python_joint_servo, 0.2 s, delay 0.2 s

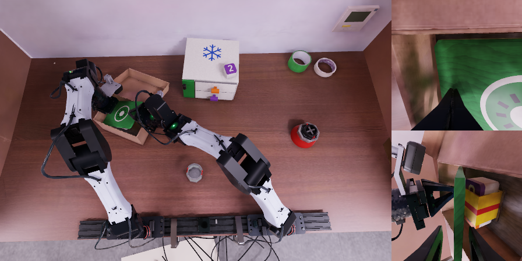R joints 47 132 97 7 -16 82, 392 259 128, 36 81 -45, -19 -41 -89, 31. L joints 15 131 114 -70 2 40, 439 369 77, 6 -3 -100, -41 -91 0, 0. Camera 29 34 894, 36 -1 -93, -2 -100 0
right.servo_j([0.827, 2.298, 1.687, 0.122, -0.273, 1.428])
right.gripper.move(0.031)
left.servo_j([0.264, 2.281, 1.985, -1.229, 0.040, 0.701])
left.gripper.move(0.000)

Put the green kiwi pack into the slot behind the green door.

right.servo_j([0.827, 2.301, 1.687, 0.114, -0.271, 1.428])
right.gripper.move(0.000)
left.servo_j([0.262, 2.267, 2.017, -1.251, 0.038, 0.699])
